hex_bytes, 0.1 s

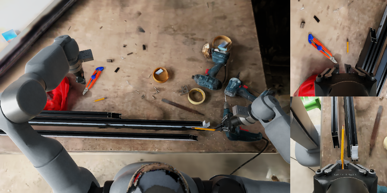R 356 1154 227, -42 90 -11, 5 14 99, 6. L -290 1066 445, 0 100 0, 29 0 -96, 17. Camera 1257, 1 94 33, 100 -1 0

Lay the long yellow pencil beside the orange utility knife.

8037FE7F7800800800FFF800800800800800800D5F
